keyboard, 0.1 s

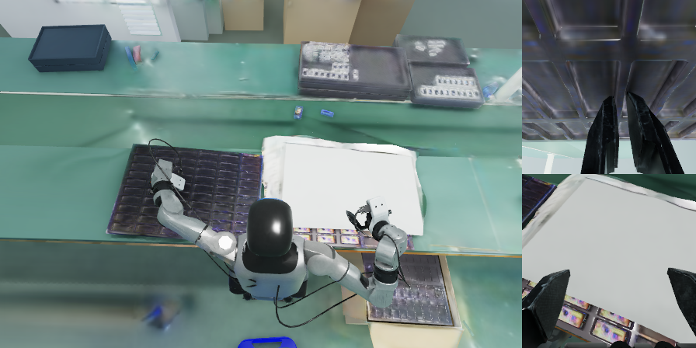R 323 900 341, -26 58 77, 95 1 31, 82. L -403 1040 480, -43 90 1, -6 -1 -100, 7. Camera 1089, 0 89 46, 100 0 0

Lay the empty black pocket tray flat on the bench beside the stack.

L> a5 f3 j1 x7
